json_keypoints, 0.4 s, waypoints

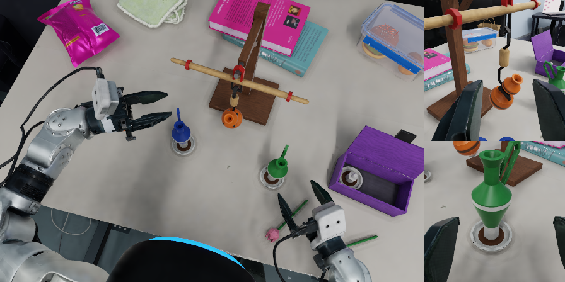R 258 -141 87, 78 59 -20, 60 -80 -1, 65. L 322 142 200, 48 -88 1, -88 -48 -1, 34. Camera 88 -9 693, 36 9 -93, 25 -97 0
{"right": {"points": [164.5, -211.4, 110.1, 232.8, -106.5, 87.0, 284.0, -174.6, 86.1]}, "left": {"points": [264.2, 246.9, 199.5, 298.7, 128.8, 200.3, 345.8, 154.9, 200.6]}}

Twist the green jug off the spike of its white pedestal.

{"right": {"points": [208.2, -167.8, 92.9, 272.7, -60.2, 70.2, 326.8, -127.4, 69.0]}, "left": {"points": [264.4, 247.0, 199.5, 298.8, 128.9, 200.4, 346.0, 155.0, 200.7]}}
